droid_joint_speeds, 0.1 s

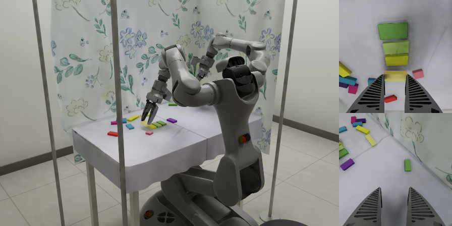R joints 48 -65 -112 -80 42 -50 68, 604 -367 131, 28 32 -91, 76 -65 0, 70. L joints -53 -21 145 -63 -57 48 -78, 522 75 50, 3 47 -88, -100 8 1, 55. Camera -963 1163 765, 72 -61 -34, -65 -76 0

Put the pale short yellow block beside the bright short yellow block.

[0.00, 0.00, 0.00, 0.00, 0.00, 0.00, 0.00, 0.41, 0.02, -0.08, 0.21, 0.11, -0.26, 0.02, -0.04, 0.67]
